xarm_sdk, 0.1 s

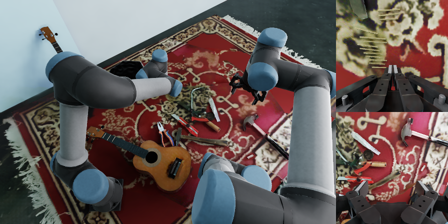R 324 -310 317, -4 -1 -100, -65 -76 3, 85. L 578 48 49, 0 1 -100, -55 83 1, 1. Camera -144 8 968, 53 0 -85, -2 -100 -2
right.set_servo_cartesian([324.1, -310.2, 317.2, 178.3, 1.3, -40.7])
right.set_gripper_position(850)
left.set_servo_cartesian([578.0, 48.4, 48.7, 179.7, 0.3, -146.6])
left.set_gripper_position(12)

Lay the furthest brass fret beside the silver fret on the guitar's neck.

left.set_servo_cartesian([581.3, 47.1, 50.5, 179.9, 0.4, -146.6])
left.set_gripper_position(371)
